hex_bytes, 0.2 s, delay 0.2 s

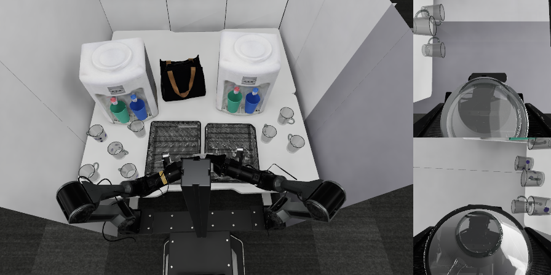R 17 824 335, -94 1 34, 1 100 2, 71. L -27 825 328, 90 -1 43, 0 -100 -2, 66. Camera 1091, 1 88 47, 100 -1 0

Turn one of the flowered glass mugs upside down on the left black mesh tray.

80D7E57FF81B80D8020008067F17FE81380080970B
